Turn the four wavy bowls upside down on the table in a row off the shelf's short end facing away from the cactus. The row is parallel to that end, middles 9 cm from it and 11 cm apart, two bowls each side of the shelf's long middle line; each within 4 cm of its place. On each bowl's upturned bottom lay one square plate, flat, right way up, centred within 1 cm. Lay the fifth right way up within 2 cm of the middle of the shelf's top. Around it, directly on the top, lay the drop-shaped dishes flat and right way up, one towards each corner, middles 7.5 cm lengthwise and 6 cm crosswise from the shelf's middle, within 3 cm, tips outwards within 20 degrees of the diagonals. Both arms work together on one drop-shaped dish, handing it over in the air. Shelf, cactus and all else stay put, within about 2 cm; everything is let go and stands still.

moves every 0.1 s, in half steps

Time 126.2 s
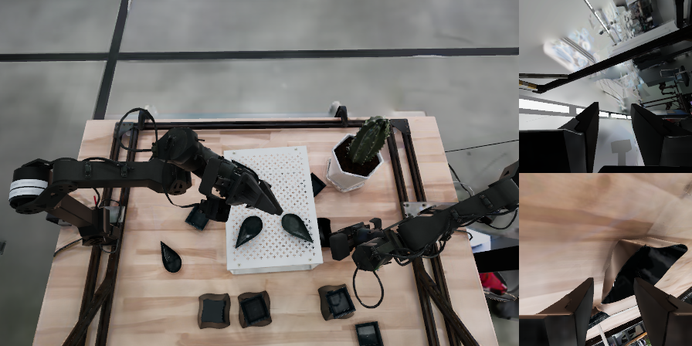C567 R553722297445577531418456462032 L507625284574473439544588515024

R487520506
R485520506
R490512503500500500467
R496504501500500500468
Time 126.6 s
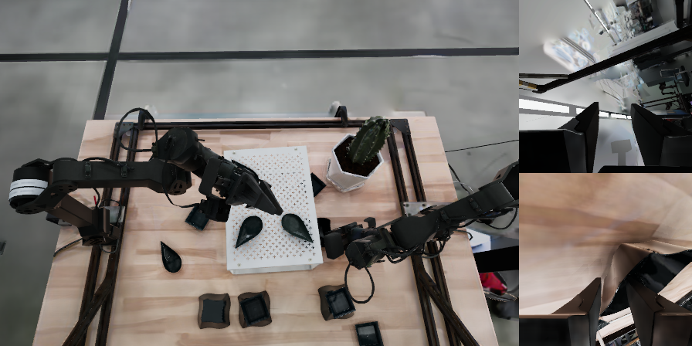C567 R551725298445578530418457462010 L507625284574473439544588515024

R500500500500500500480
hold
hold
hold
R511484494
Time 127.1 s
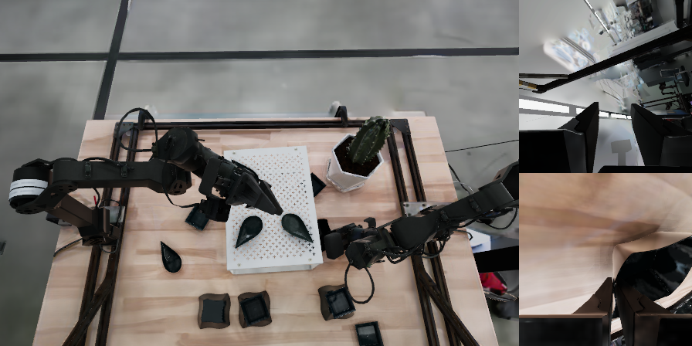C567 R551724297444577530418456462001 L507625284574473439544588515024

R522468487
R531454488495510509499
R533444491491522519499
R532432496487528524499
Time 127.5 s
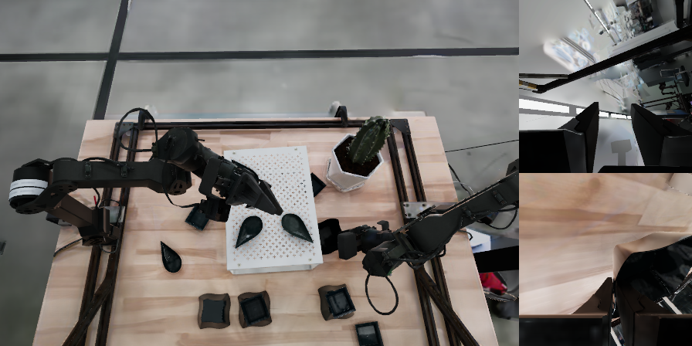C567 R557715295441574533419449471001 L507625284574473439544588515024

R534426497487528524499
R535420501487528524499
R537420503487528524499
R535414505487528524499
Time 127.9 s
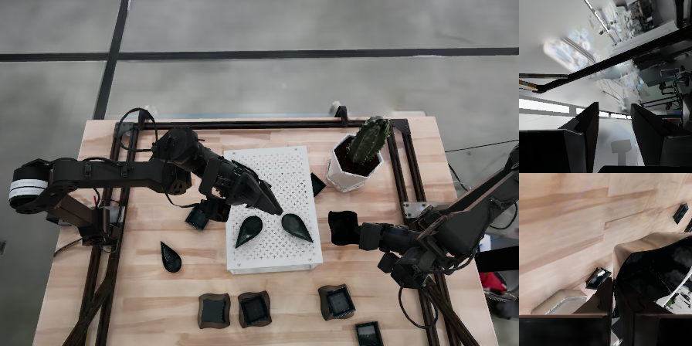C567 R564699295437566540425434491001 L507625284574473439544588515024

R535410505487526524499
R521446503492516515499
R506482501497506505499
hold
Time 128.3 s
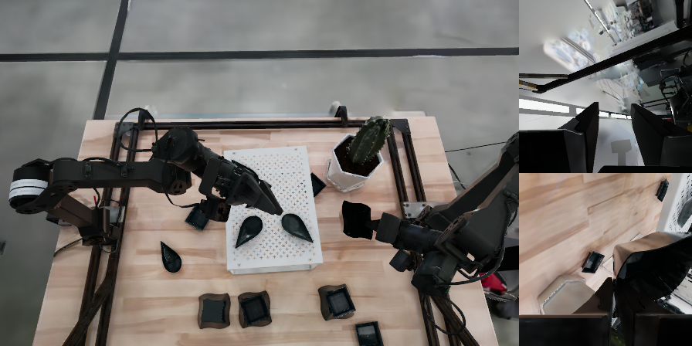C567 R567690296435562543431428501001 L507625284574473439544588515024

hold
hold
hold
R495500497492504503499
R486498488475514509499
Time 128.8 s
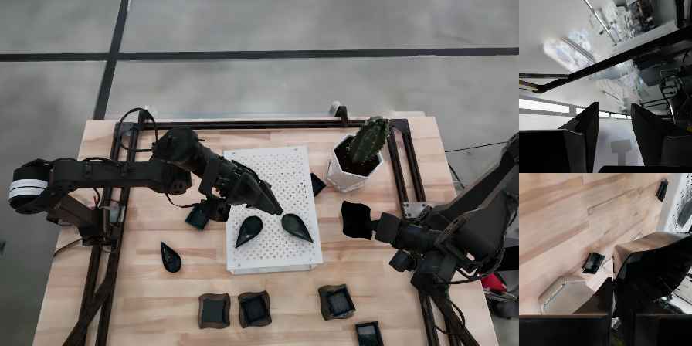C567 R566690295435563542432427505001 L507625284574473439544588515024

R471496478450526517499
R453488466429536524499
R438474458412542532499
R424456458402546538499
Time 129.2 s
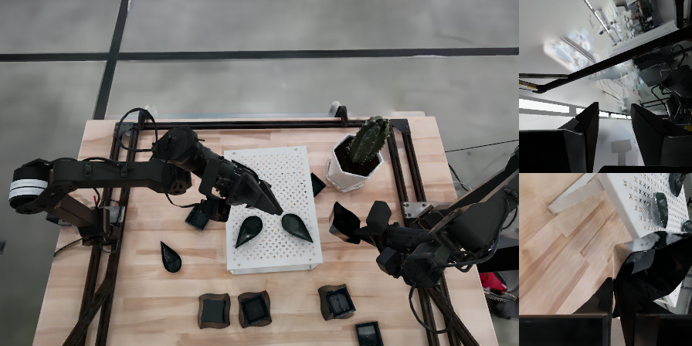C567 R556687288432569526454433558001 L507625284574473439544588515024

R413438466397546540499
R408418474397542544499
R409404486405534545499
R421400497417526542499
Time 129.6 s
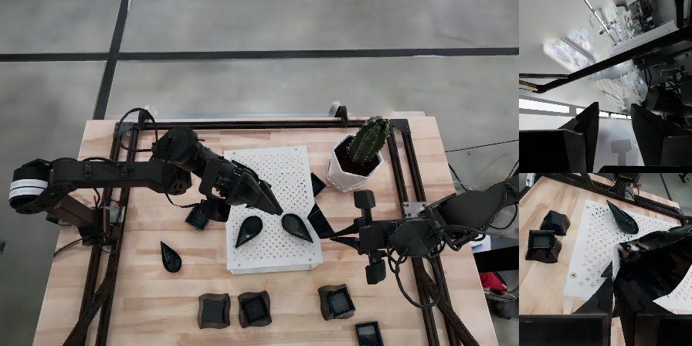C567 R538671283417556504492481598001 L507625284574473439544588515024

R436408505430518536499
R454426506447512527499
R475454506468506517499
R490482501489502506499
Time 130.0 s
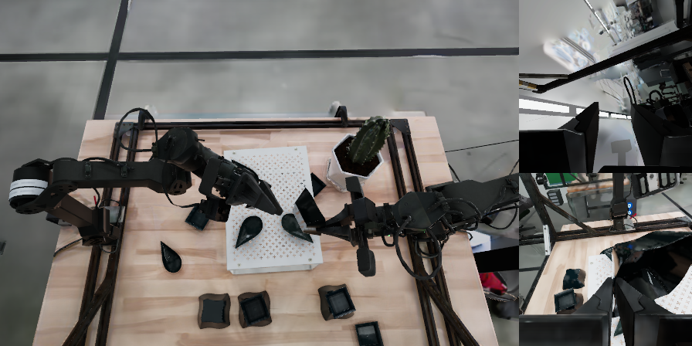C567 R530659284409541496501512599001 L507625284574473439544588515024

R498496500
hold
hold
hold
hold
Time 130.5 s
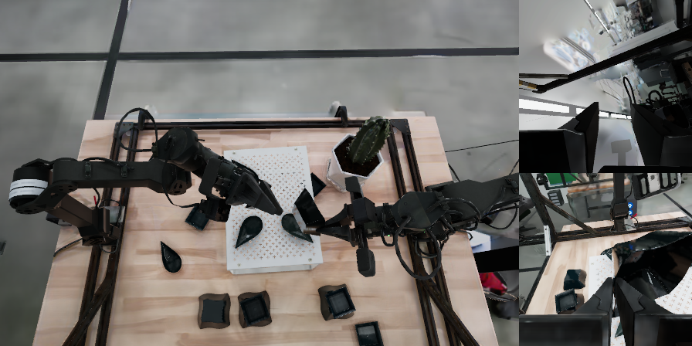C567 R529659284409541496501512599001 L507625284574473439544588515024

L500500500500500502540
L500500500500500500540
L500500500500500500540
L500500500500500500524
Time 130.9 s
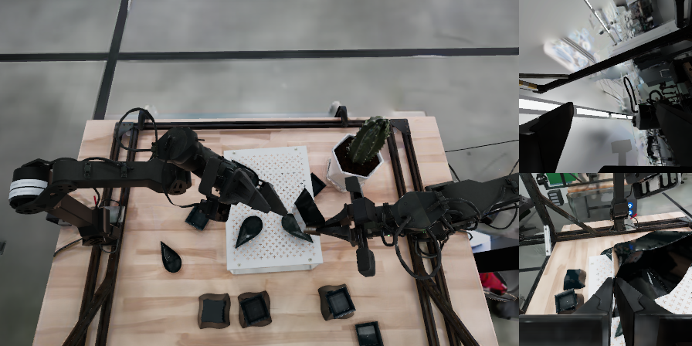C567 R529659284409541496501512599001 L507625284574473439544588515073

L500502500500500502512
hold
hold
hold
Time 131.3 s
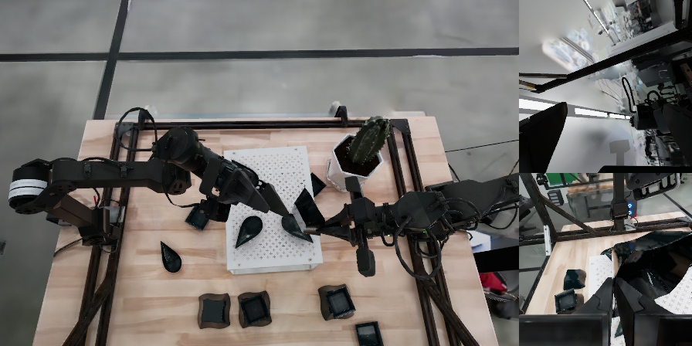C567 R529658284409541496501512599001 L507625284575474439544589515079

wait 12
L509512505493496507500
L520544515479486525500
L534590528462476550500
L535628538454466563500
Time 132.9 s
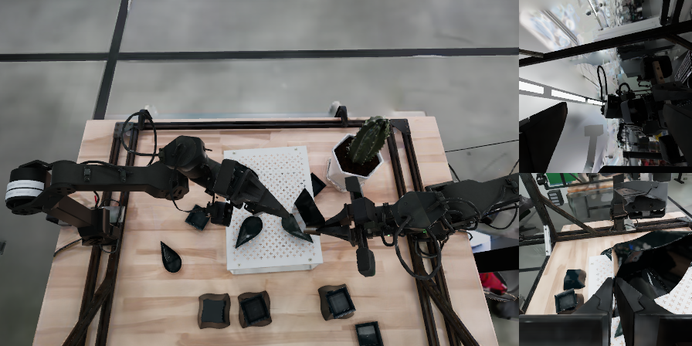C567 R529658284409541496501512599001 L511637288586483452522598504079

L524642539454462565500
L509632535463464556500
L499590524477474537500
L497540510492488515500
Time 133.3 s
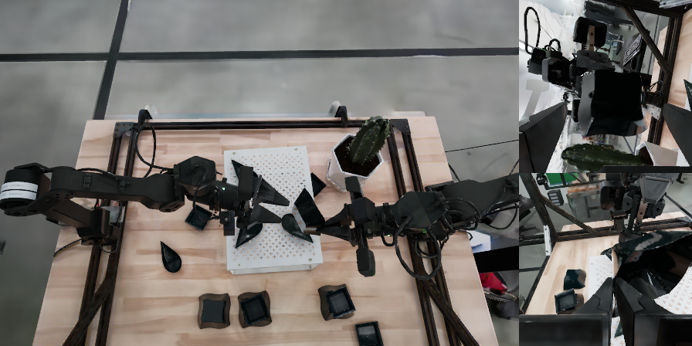C567 R529658284409541496501512599001 L513659294596506474490598484079

L498510502
hold
hold
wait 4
L516500498
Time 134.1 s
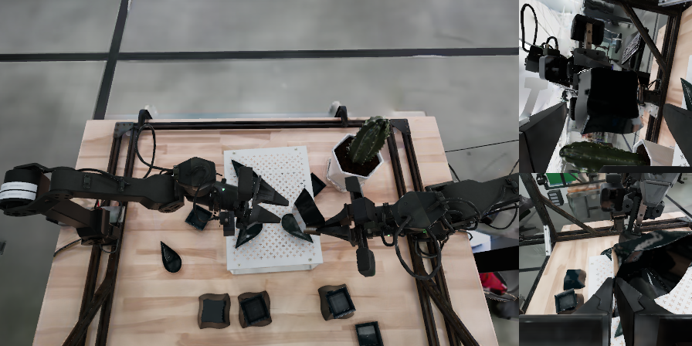C567 R529658284409541496501512599001 L513659294597506475490598484079

L529498492
L529498494
L524498497
L520498497
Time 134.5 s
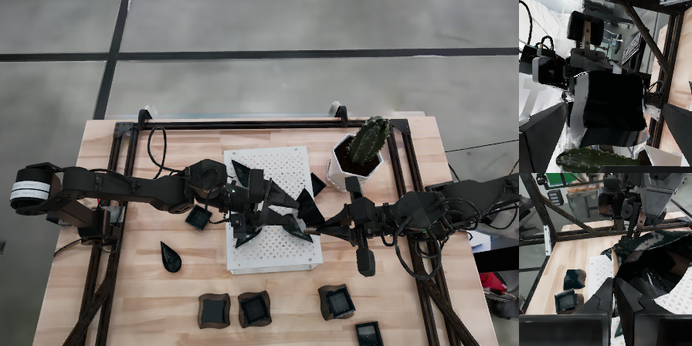C567 R529658284409541496501512599001 L518659293596506474490598484079

L518498496
L514500496
L508500499
L508498501
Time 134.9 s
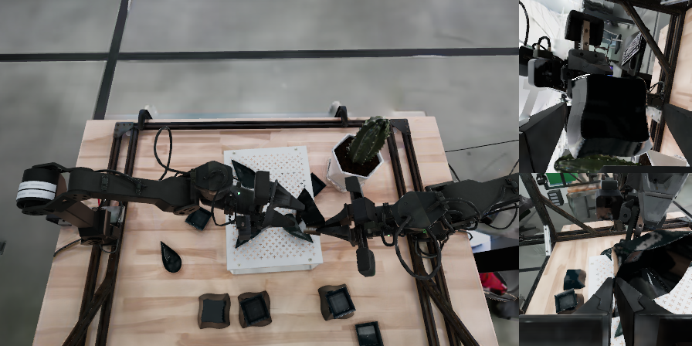C567 R529658284409541496501512599001 L520660292596506474489598484079

L510498499
L510498499
L510498499
L508498499
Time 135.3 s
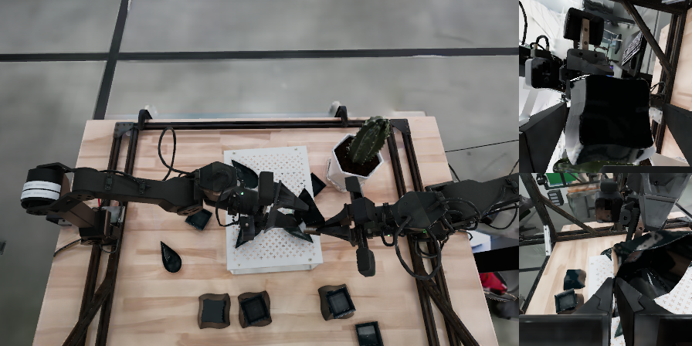C567 R529658284409541496501512599001 L522660291596506474489598484079

L504496499502500498460
L500498500502500498460
L500498500500500500460
L500502500498500500460
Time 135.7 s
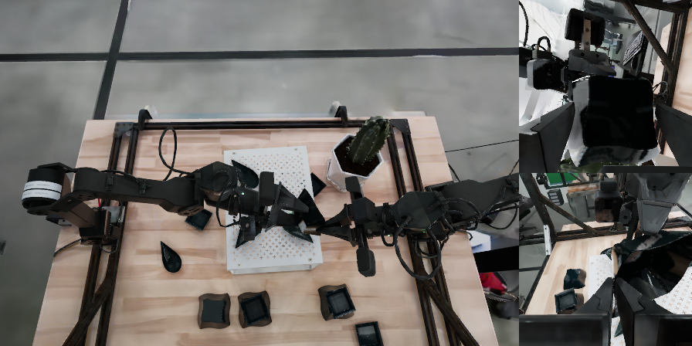C567 R530659284409542496501512599001 L523659291596505474490598485066

L500500500500500500460
L500500502500500500460
hold
hold
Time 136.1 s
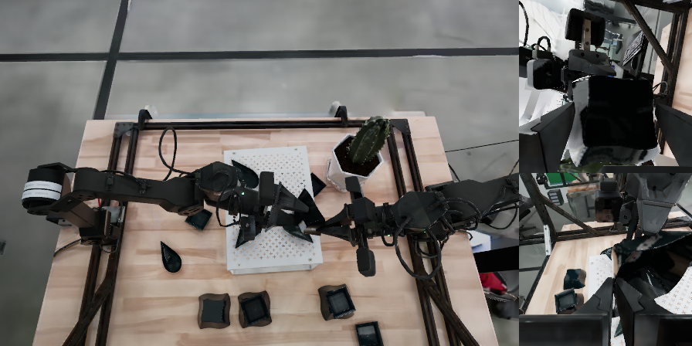C567 R530659284409542496501512599001 L523659291596505474490598485066

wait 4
R500500500498500502524
R500500500500500502524
R500502500500500500517
L500498498500500500460
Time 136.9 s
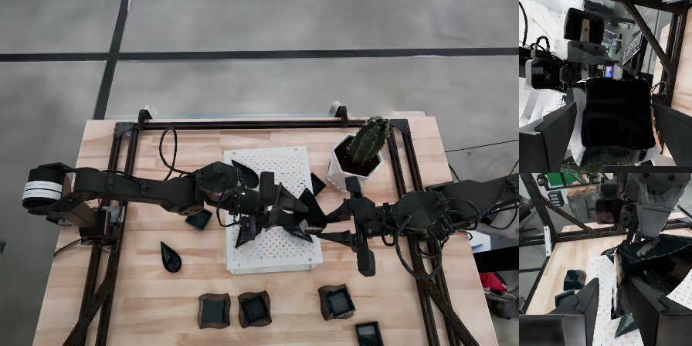C567 R529659284409541496501512599023 L523660291596506474490598485063

L500498500500500500460
L500498500500500500460
hold
R512496500
R522492499
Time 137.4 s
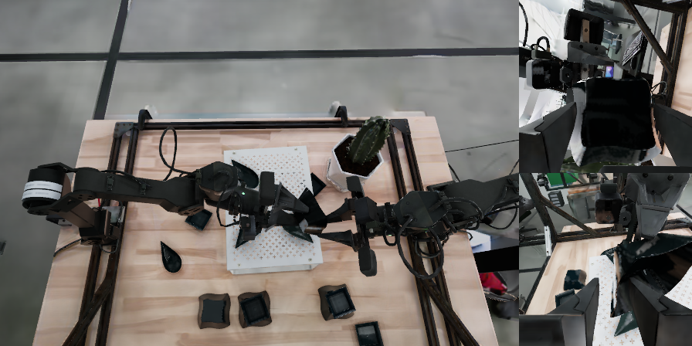C567 R531658284409541496501512599023 L523659291596506474490598485063

R528488500
R527490502
R528484510503488494500
R527478519506474487500
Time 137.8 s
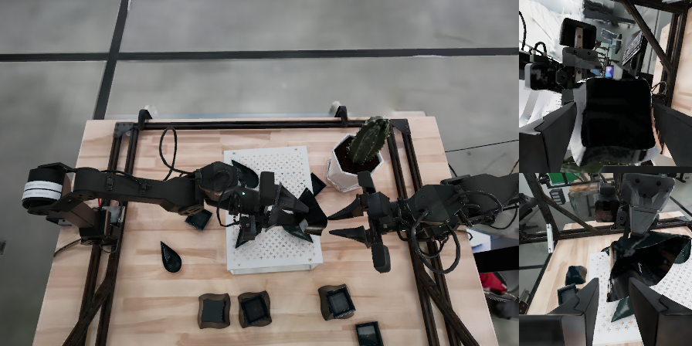C567 R536655286410543492497512599023 L523660291596506474490598485063

R522468529508468485476
R517464538508468485476
R512460547508468483488
R509458553508466483500
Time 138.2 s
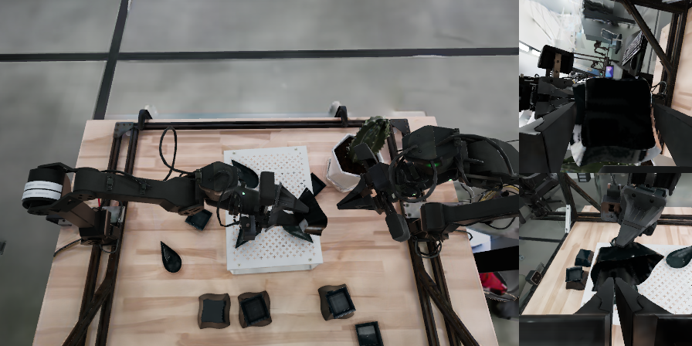C567 R539647295420554474476510597000 L523660291596506474490598485063

R506456558508468483500
R504454560508468485500
R503474536505480489500
R500490512502492498500
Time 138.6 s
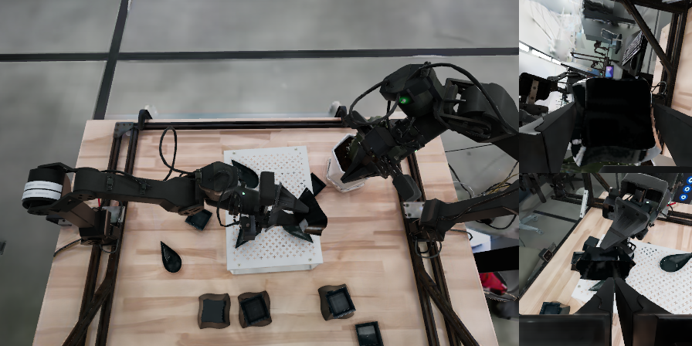C567 R540640304430561463459509591000 L523660291596506474490598485063

hold
hold
hold
hold
L492492489490488501490
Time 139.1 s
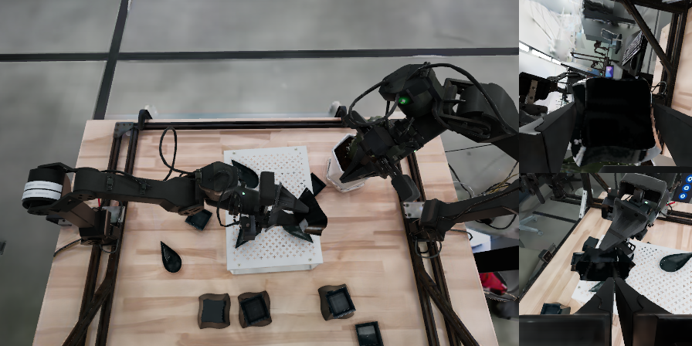C567 R540639304430561463460509591000 L522659291597506475490598484063

L485482478478478501490
L482478470472472500490
L480478472472472500490
L480476472472472502490
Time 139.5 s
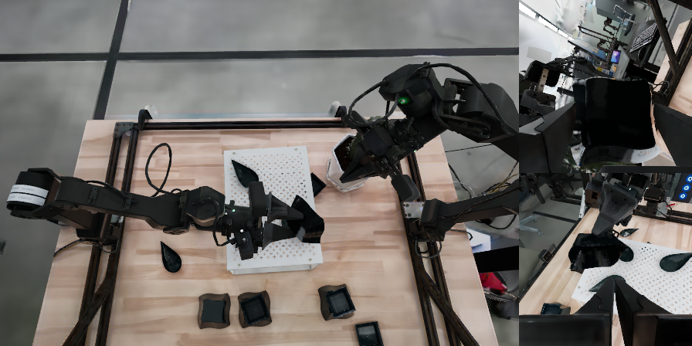C567 R540639304430561463460509591000 L519655285600504493494594466063

L480476472472472502490
L482478474472472502490
L482476472472472502490
L480474472472472502490
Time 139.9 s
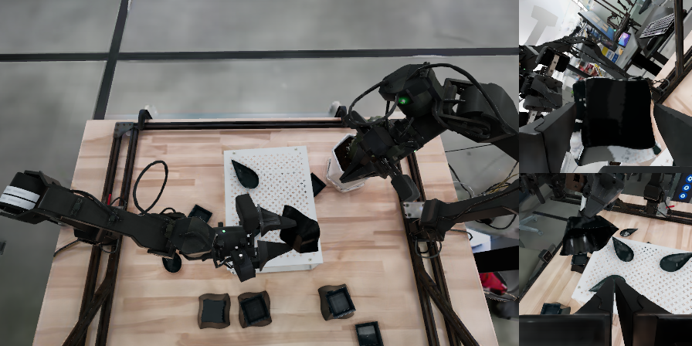C567 R540639304430561463460510591000 L516651279599506512501586449063

L480476472472472502490
L480478474472472502490
L480478474474470502490
L480478472474472502490
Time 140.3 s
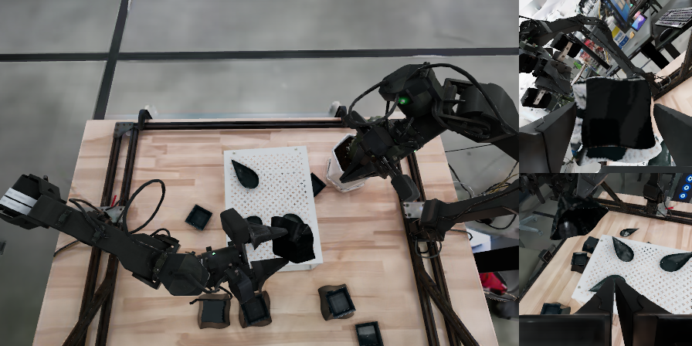C567 R540640304430561463460510591000 L512646273595510530512576436063

L480478472472472502490
L480476472472472502490
L480476472474472502490
L480478472474472502490
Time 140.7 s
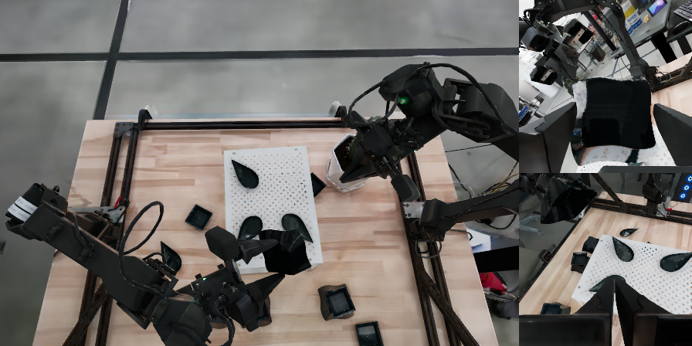C567 R540640304430561463460510591000 L508641267587518546525564427063

L480476472472472502490
L480476470472472500490
L478476473474472500490
L486486484484482500490
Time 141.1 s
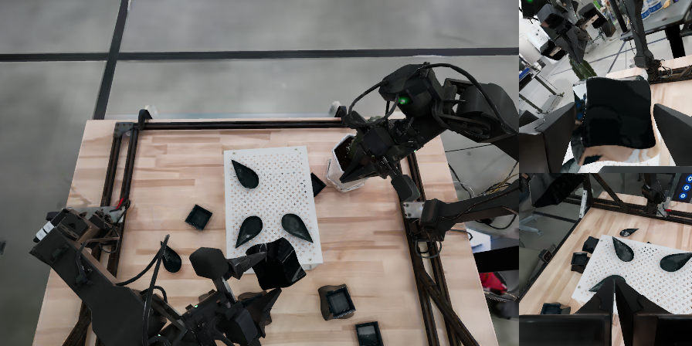C567 R540640304430561463460510591000 L504637262577528558539550423063

L495494497496494501490
hold
hold
hold
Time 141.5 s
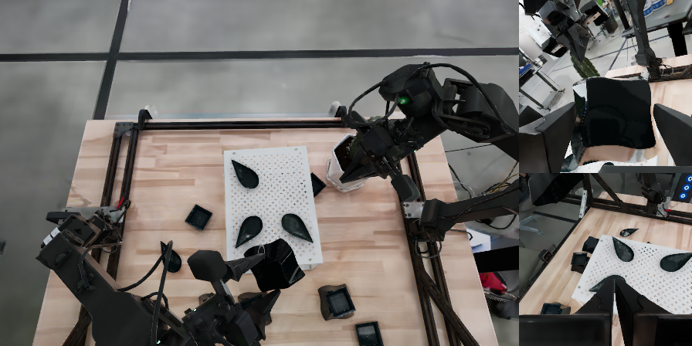C567 R540639304430561463460510591000 L504637261576528558540551424063

hold
L509516493494500501490
L534560481482502502490
L564618465469502506490
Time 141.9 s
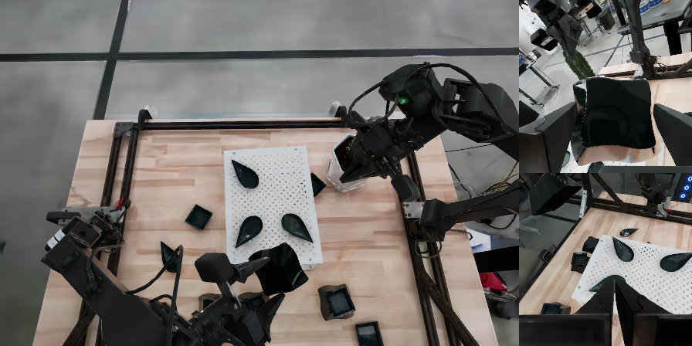C567 R540639304430561463460510591000 L508644259576534556539545420063

L582676452455500512490
L582712450444494516490
L573732458440488518490
L556732466442482520490
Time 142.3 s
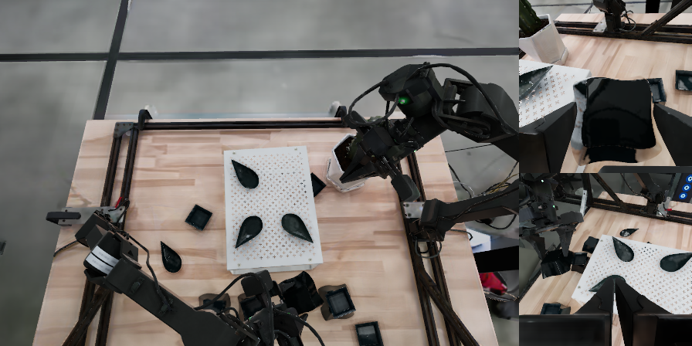C567 R540639304430561463460510591000 L522687251567561543542517411063

L535710475446480520490
L518666483458482518490
L509600493473488510490
L504540497490496503490
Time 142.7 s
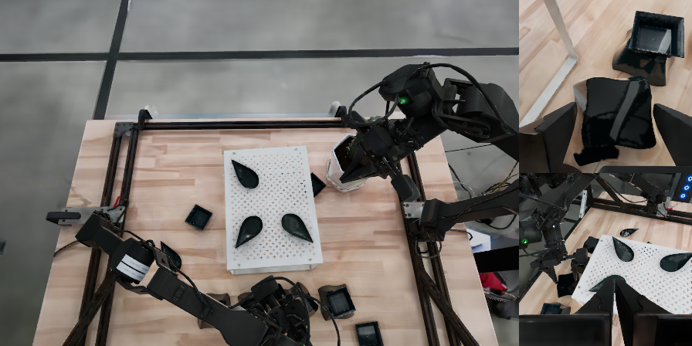C567 R540639304430561463460510591000 L525716249555577533552499415063

L500508500
hold
hold
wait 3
L500514498
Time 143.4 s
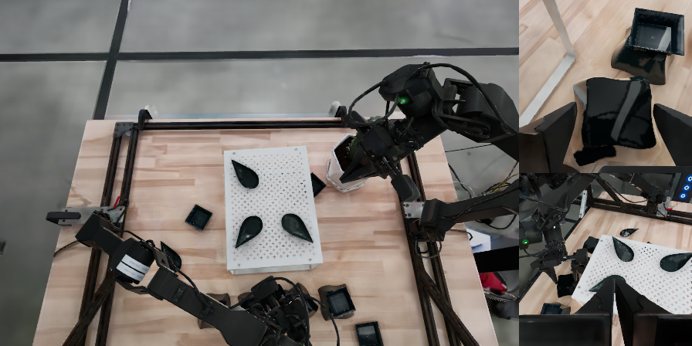C567 R540639304430561463460510591000 L525717249555577533552499414063

L501528496
L502530498
L500528500
L500520500
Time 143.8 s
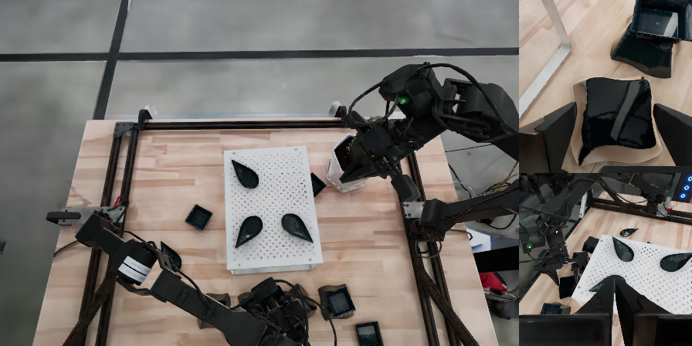C567 R540639304430561463460510591000 L525722248555577533552499414063

L502516500
L502508500
L500508500
L500504500498500500514
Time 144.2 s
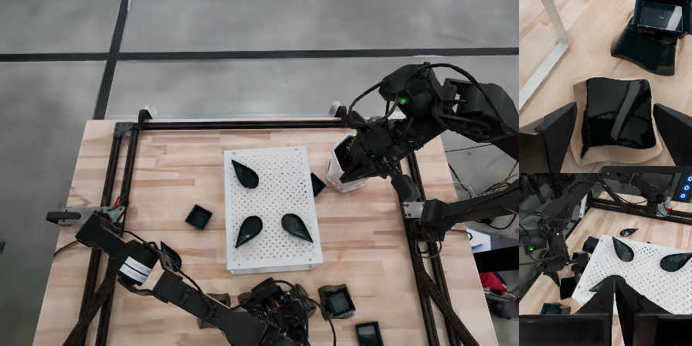C567 R540639304430561463460510591000 L525724248555577533552499414063

L500502500498500500513
L500502502500498500511
hold
hold
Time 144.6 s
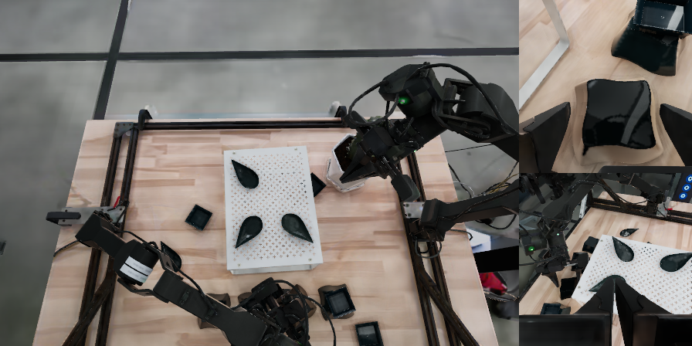C567 R540639304430561463460510591000 L525724249555577533552499415074

hold
hold
L492480497
L487458492
L474444483500510500500
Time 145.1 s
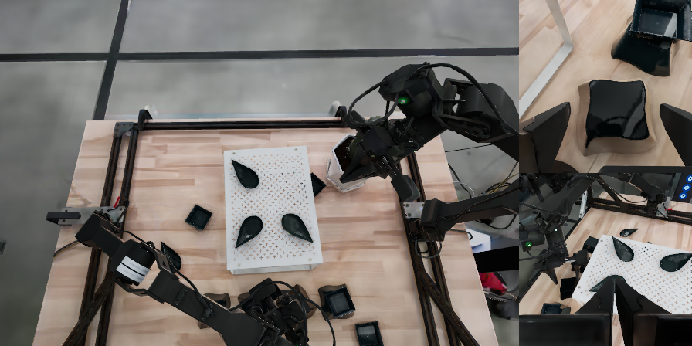C567 R540639304430561463460510591000 L523719247555577532552499414074

L466438474500520500500
L457442470502524500500
L455444466500522500500
L471470478500514500500
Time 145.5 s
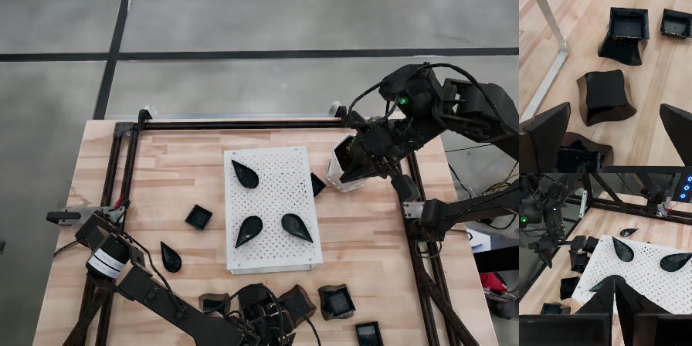C567 R540639304430561463460510591000 L516707241560577524539498408074

L491490493
hold
hold
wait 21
R500510500502500498500
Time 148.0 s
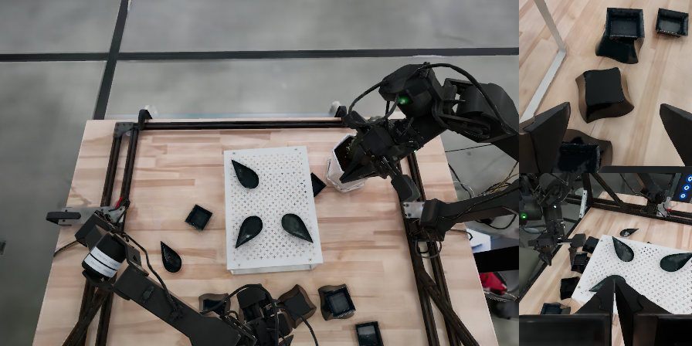C567 R540640304430561463460510591000 L515707241560577523538498407074

R498536502509498493500
R497574506520494483500
R499610508531490476500
R509638507540484468500
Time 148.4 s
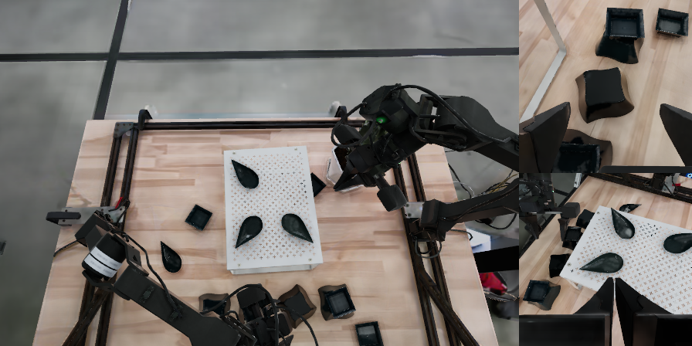C567 R540656305441575469455501589000 L515707241560577523538498407074

R521658507547478463500
R539666507553470458500
R558668510557462456500
R573658514557456456500
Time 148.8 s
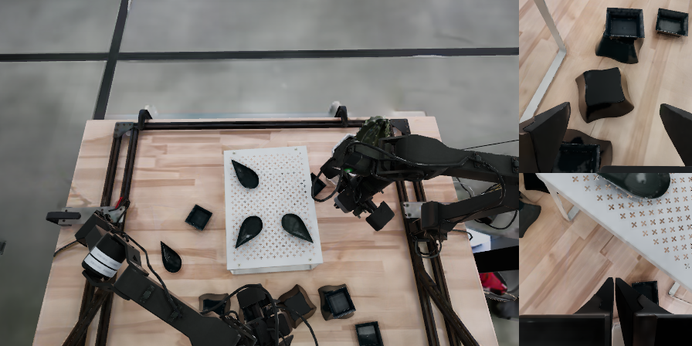C567 R550689306471595490433487573000 L515707241560577523538498407074

R583644519556454454500
R588622522553454456500
R584598525547456459500
R572572524538460467500
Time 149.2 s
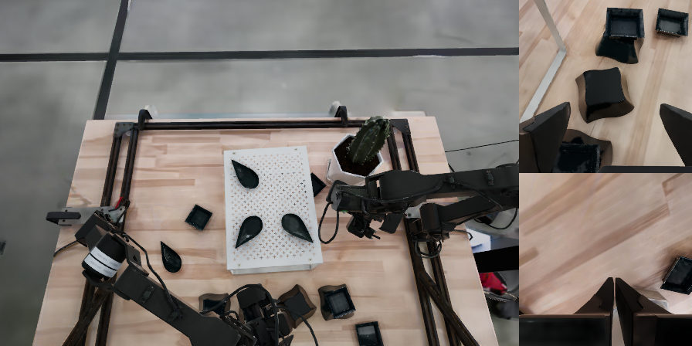C567 R567711310498598518410490542000 L515707241560577523538498407074

R555550521529468474500
R534528513516480484500
R513510506507492495500
hold
